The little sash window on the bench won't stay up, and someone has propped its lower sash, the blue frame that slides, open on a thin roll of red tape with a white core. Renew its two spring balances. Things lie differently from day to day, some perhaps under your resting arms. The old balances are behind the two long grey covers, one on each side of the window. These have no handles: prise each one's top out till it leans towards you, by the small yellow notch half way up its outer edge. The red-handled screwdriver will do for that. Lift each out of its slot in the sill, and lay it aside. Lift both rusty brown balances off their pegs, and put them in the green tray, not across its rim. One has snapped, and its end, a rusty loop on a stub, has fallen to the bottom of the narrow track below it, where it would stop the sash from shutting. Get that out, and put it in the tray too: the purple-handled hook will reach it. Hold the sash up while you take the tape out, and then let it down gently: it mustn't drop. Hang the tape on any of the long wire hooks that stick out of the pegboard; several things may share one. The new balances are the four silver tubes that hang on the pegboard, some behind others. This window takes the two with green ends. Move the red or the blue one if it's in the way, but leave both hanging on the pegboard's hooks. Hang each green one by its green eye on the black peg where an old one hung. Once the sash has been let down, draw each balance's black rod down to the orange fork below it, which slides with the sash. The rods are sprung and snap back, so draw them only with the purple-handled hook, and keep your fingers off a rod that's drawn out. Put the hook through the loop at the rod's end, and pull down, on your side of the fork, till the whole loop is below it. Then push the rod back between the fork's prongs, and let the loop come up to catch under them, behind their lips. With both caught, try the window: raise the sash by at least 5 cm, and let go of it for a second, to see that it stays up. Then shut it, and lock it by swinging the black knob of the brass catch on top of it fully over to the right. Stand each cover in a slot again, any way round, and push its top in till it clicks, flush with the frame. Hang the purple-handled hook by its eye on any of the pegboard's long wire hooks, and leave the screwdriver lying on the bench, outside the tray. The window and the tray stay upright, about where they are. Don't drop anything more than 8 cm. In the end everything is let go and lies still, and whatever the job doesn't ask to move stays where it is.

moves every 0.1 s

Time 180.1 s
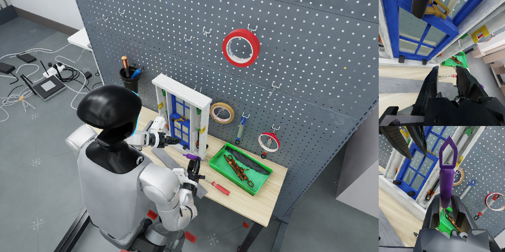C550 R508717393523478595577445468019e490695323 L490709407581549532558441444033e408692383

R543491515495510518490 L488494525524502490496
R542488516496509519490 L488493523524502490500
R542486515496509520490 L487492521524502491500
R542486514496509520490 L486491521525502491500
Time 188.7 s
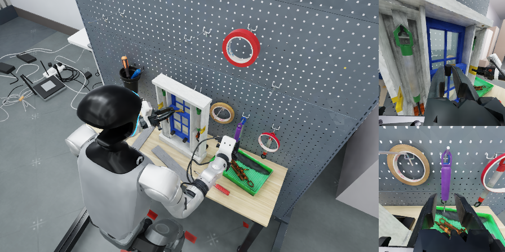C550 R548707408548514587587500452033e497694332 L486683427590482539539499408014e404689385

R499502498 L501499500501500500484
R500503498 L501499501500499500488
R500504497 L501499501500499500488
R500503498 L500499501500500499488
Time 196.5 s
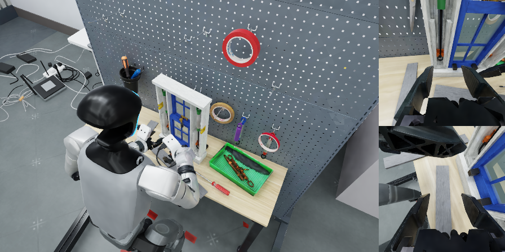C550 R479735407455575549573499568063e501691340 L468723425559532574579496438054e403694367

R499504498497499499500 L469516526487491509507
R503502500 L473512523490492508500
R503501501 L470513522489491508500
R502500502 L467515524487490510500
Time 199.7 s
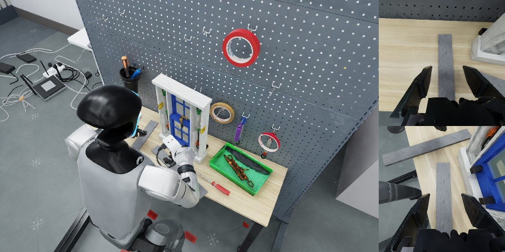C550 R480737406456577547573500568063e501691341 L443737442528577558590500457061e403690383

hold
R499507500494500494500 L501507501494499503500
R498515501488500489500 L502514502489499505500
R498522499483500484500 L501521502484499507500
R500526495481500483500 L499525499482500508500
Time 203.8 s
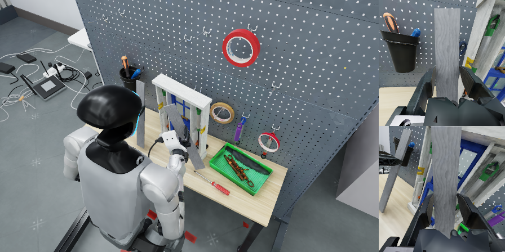C550 R492689408505500600592461495045e489694317 L449692444556489582582493443044e402693365

R498485494519511506490 L509482487524507495490
R498486492519510507490 L511482482523507493490
R500488491518510507490 L517482474520508491490
R501490490518509508490 L521482468518509490490
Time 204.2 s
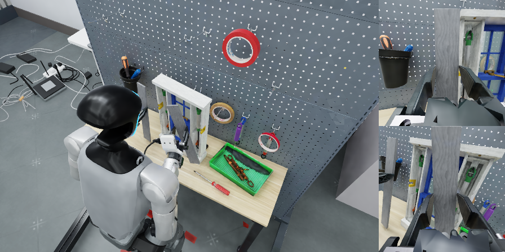C550 R493685406520479596593473475045e483695316 L454688438561467572576500435044e407695365

R500493492513506505490 L517486473514508492490
R500496492511504505490 L516487475511507492490
R501497493509504504490 L515488477509506492490
R502498493508504504490 L515488477508506492490
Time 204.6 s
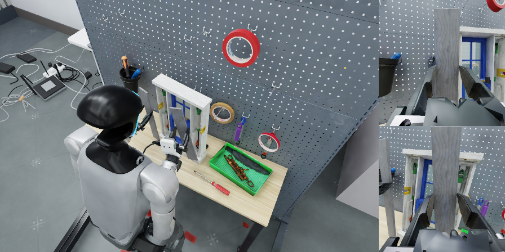C550 R495684404528468591592482465045e482695316 L460685431562454563571500430044e412697364

R501498494507503504490 L513489480507505494490
R501498495506502503490 L511491483506504495490
R500498496504501502490 L509492486505503496490
R501498496505501503490 L505493490504502497490
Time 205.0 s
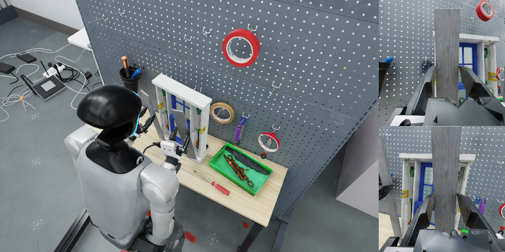C550 R495683402531464588591487462045e481695317 L463683427562448559569500427044e414697364

R503498495507502504490 L502495493503501498490
R505499494508503505490 L501495495503501499490
R505498493508503504490 L501496496
R504499493508503504490 L501495497
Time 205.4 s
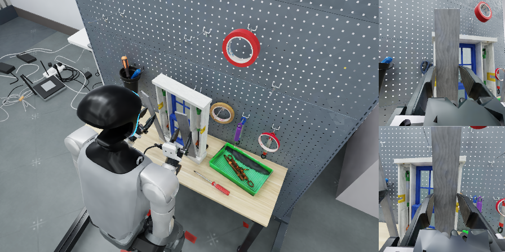C550 R498683401537458583590494457045e481695318 L463683426562447558569500427044e414697364

R502499495506502503490 L501495497
R499499498503500502490 L501496497
R498499499 L501497498
R498499499 L500497499
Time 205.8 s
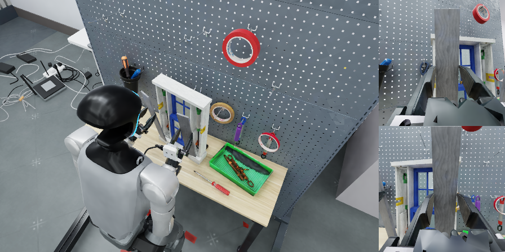C550 R498683400539456581590498456045e481695319 L464682425562446557568501427044e414697364

R498499499
R498499499
R498499499
hold
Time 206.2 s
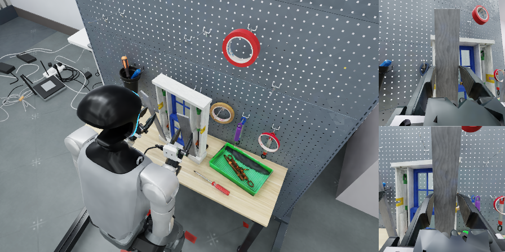C550 R498682399539456581590498456045e481695319 L464682425562446556568502427044e414697364

hold
hold
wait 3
R504502505 L504502505
R508503511 L508504509
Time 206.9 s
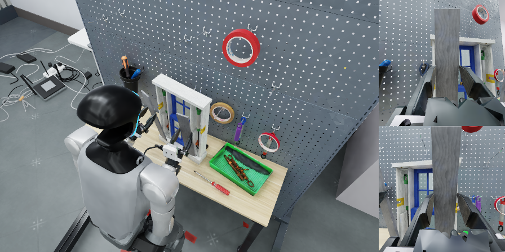C550 R498682400538456581590498456045e481695319 L464682426562446556568502427044e415697364

R512505514 L511506513
R514506514 L511506514500500500490
R510506510498502498490 L508506510502500503490
R507504507496502495490 L504505506503500505490
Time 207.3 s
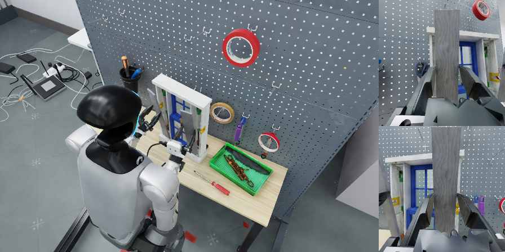C550 R501684405538456582590497457045e484696324 L469684429565446554566504425045e419697369

R505502504497502496490 L501503505503498504490
R505500505498503497490 L500500507502496502490
R507500503500507499490 L497500508500492499490
R507501503500510499490 L496500508499490498490
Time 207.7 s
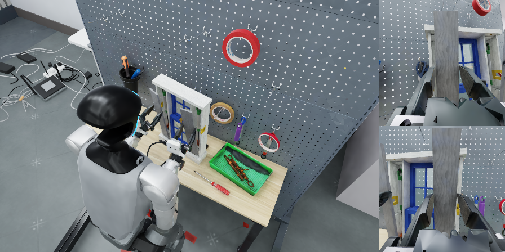C550 R501684406539457581589496454045e483696325 L470684430563447556569506428045e420697370

R506501502501511500490 L499500505499490498490
R505501502501510500490 L501500503499491498490
R502500502501510500490 L501500502499490498490
R502500503501510500490 L502499502499490498490
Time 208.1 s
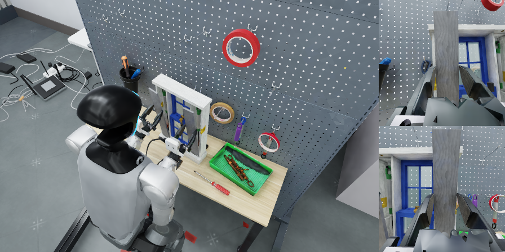C550 R503685406550456575583498444045e481696328 L470684431555446564577504436045e424698368

R502503503500507500490 L501503503500493499490
R502506504 L502506503
R501505503 L503505502
R501505501500500501490 L501506500499500500490
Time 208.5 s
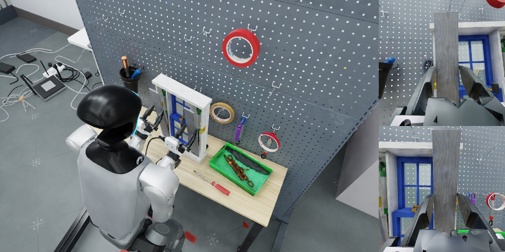C550 R503686407553457573580498441045e480696330 L470685432551445566580503440045e426697368

R500505499 L500508500
R500507499 L499508499
R500508498501501501490 L499509499498500499490
R500506500 L499506499
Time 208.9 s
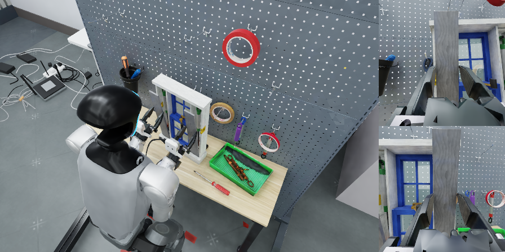C550 R504688406554457572580499440045e480696331 L470687431552446566580503440045e426697369

R499502500 L500505500
R499501501 L501504502
L501504502
L501504502
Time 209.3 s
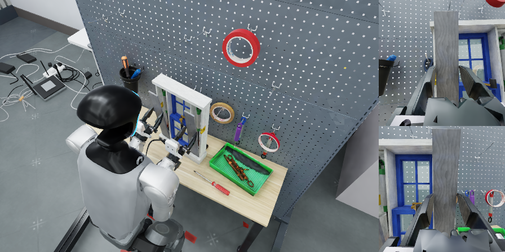C550 R503689406554457572580500440045e480696331 L469687431551445566580503440045e426697369

L501504502
L501504502
L501504502
L500504501
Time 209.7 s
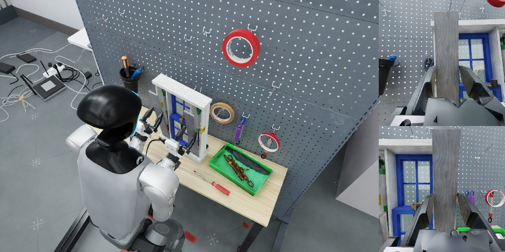C550 R503689406554456572580500440045e480696331 L469687431551445566580502440045e427697370

L500503501
L500503500
L500503500
L500503500
L500503500
L501502500
L501502500
L500502500
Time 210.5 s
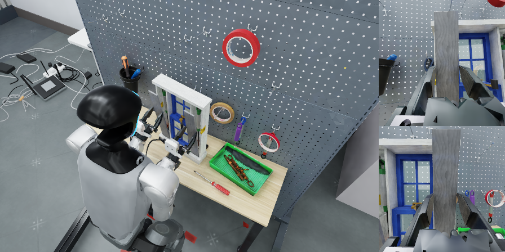C550 R503689406554457572580500440045e480696331 L469687432551445566580502440045e427697370

L500502500
hold
hold
R500500500500500500514 L500502500500500500514
R500500500500500500514 L500502500500500501514
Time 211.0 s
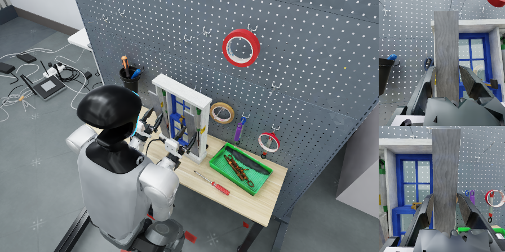C550 R503689406554457572580499440050e480696331 L469690432552448568580501440051e427697369

R500500500500500500513 L500501500500500500512
R500497499 L499485497506500497500
R500497500 L499486498505500497500
R500497500 L500491499503500498500
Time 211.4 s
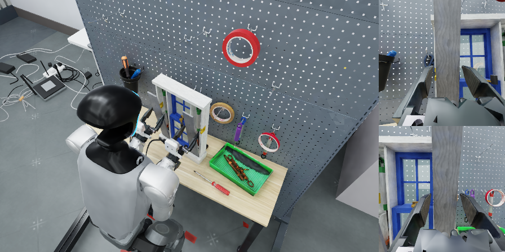C550 R503689407554457572580499440058e480696331 L469690432552448568580501440057e426697369

R500498500 L500495500
R493500490 L494501491
R493500490e499500490 L494502491e494501491
R486501484500498499500 L488505484499501500500
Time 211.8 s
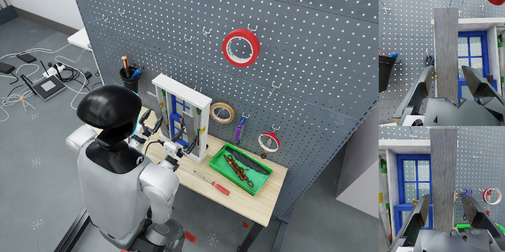C550 R502690404555457572580500439058e479696328 L468690429552447567580502440057e424697366

R489500491500498499476e501500490 L492503490499501500477e492501489
R488480491498497500476 L492479488495502502477
R492478496499497500487e497499484 L496477494496502502487e484499474
R496483497e502499489 L499480497e489499483
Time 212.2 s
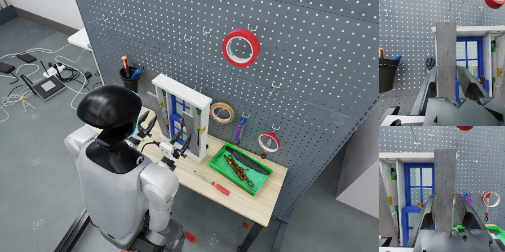C550 R499685400553458574581499441035e478696323 L465686426554451568579502439035e419697358

R498496502e510501500 L504492501e500500500
Re510501500 Le500500499
R495480497498498501500 L496478495495502502500
R495480496498498501479e500498488 L496479495495502503478e488496483
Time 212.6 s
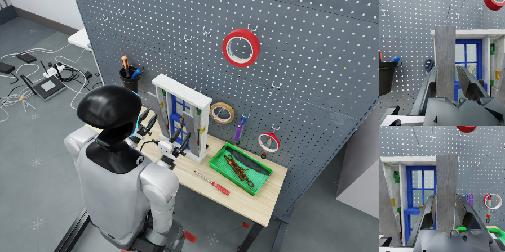C550 R498681400552458575582499443030e480696322 L465682425556454569578501438030e418697357

R497484497499499501479e505499493 L499481496498502501478e493497489
R498497501499499500488e512501501 L502495501500501500488e500500500
R495480498498497502500 L498480496496502502500
R496481497499498502500e503499494 L497481496495502502500e491496489
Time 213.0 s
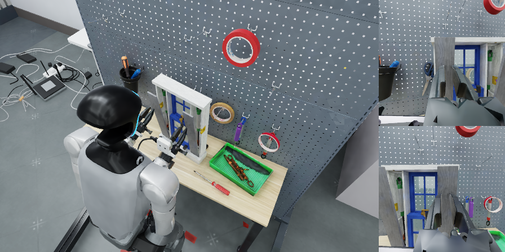C550 R497677400551459576583499444014e482695320 L465678424557456569577501436014e416696354

R498486497e506499497 L498484496497501501500e493497492
Re512500501 L501496499e498499499
Re513500502 Le499499499
Re513500502 Le499499499
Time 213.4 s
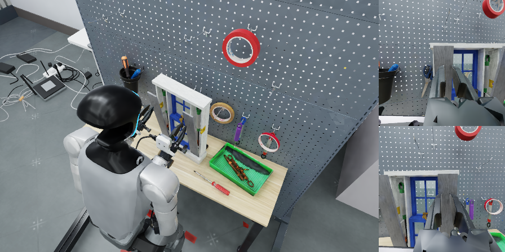C550 R496674399550460576584500445014e484695320 L465674423559457569576500435014e415696352

R495481497498498501500 L497481495495502503500
R500478503498497501493 L501478501495502504493
R506479509498498500493 L507479508496502502493
R513492519 L514493518
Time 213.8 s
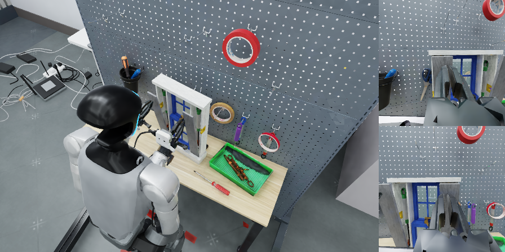C550 R496667401548461578585500447005e486696322 L466667424562461568574500433005e415696354

R518498522 L516500523
R521502525 L517504526
R521503525 L517506527
R517502519 L512506521
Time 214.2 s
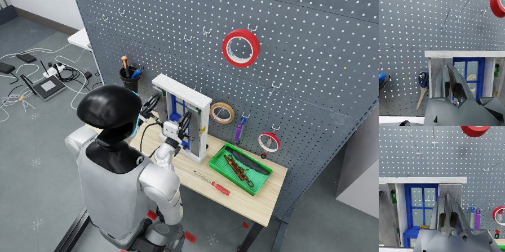C550 R502667409548462579585499448005e488696329 L473666432562461568574500433005e420698363

R513502513 L508506516
R510501509 L505505512
R509499509 L505503511
R507498506 L503502507
